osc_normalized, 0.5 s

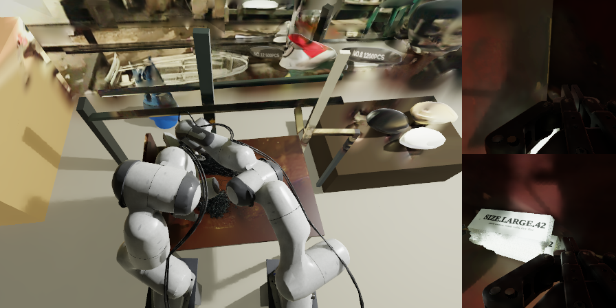R 488 374 63, -50 71 -50, 86 44 -24, 2. L 299 354 52, -7 82 -56, -10 55 83, 7. Camera -111 11 1247, 51 0 -86, 1 -100 1

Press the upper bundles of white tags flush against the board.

[-0.065, -0.001, 0.004, 0.000, 0.000, 0.000, 0.96, 0.087, 0.012, 0.003, 0.000, 0.000, 0.000, 0.84]
